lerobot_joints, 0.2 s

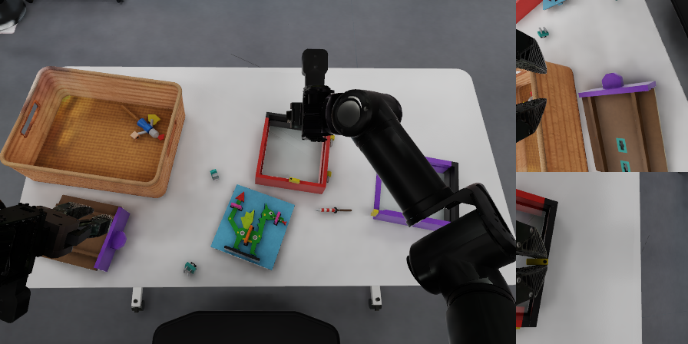R joints -57 -17 49 -60 -86 51 -47, 636 -116 65, 50 2 -87, 2 -100 -1, 8. L joints -61 97 -76 -138 -77 -38 -29, 347 297 161, 47 -16 -87, 34 94 0, 31. Camera 146 -6 872, 39 -1 -92, 2 -100 2
{"right_j1.pos": -56.6, "right_j2.pos": -17.0, "right_j3.pos": 48.9, "right_j4.pos": -60.3, "right_j5.pos": -85.7, "right_j6.pos": 50.9, "right_j7.pos": -47.3, "right_grip.pos": 9, "left_j1.pos": -61.1, "left_j2.pos": 96.5, "left_j3.pos": -76.3, "left_j4.pos": -138.2, "left_j5.pos": -76.6, "left_j6.pos": -38.4, "left_j7.pos": -29.4, "left_grip.pos": 33}

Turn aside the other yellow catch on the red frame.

{"right_j1.pos": -59.9, "right_j2.pos": -19.9, "right_j3.pos": 53.7, "right_j4.pos": -60.3, "right_j5.pos": -81.0, "right_j6.pos": 55.1, "right_j7.pos": -34.9, "right_grip.pos": 0, "left_j1.pos": -61.1, "left_j2.pos": 96.5, "left_j3.pos": -76.3, "left_j4.pos": -138.2, "left_j5.pos": -76.6, "left_j6.pos": -38.4, "left_j7.pos": -29.4, "left_grip.pos": 33}
